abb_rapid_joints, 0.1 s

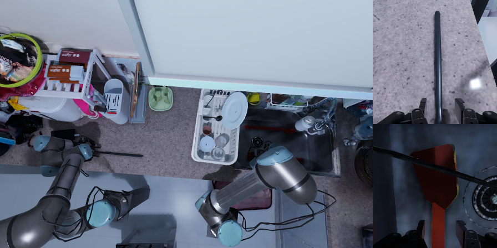R joints 46 -45 124 -176 -96 43, 433 -577 33, 1 -15 -99, 100 6 0, 49. L joints 118 -85 135 -126 -117 -62, 286 469 245, 3 -50 -87, -100 -6 0, 45. Camera 231 -67 1472, 23 3 -97, 14 -99 0
T_ROB_R: MoveAbsJ [45.8,-44.6,124.2,-175.9,-96.0,42.6], vmax, fine, tool0;
T_ROB_R: g_MoveTo 49.0;
T_ROB_L: MoveAbsJ [117.7,-85.4,135.2,-126.2,-117.1,-62.2], vmax, fine, tool0;
T_ROB_L: g_MoveTo 44.5;

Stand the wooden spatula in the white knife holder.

T_ROB_R: MoveAbsJ [45.9,-44.2,124.2,-176.4,-96.0,42.6], vmax, fine, tool0;
T_ROB_R: g_MoveTo 48.6;
T_ROB_L: g_MoveTo 43.7;
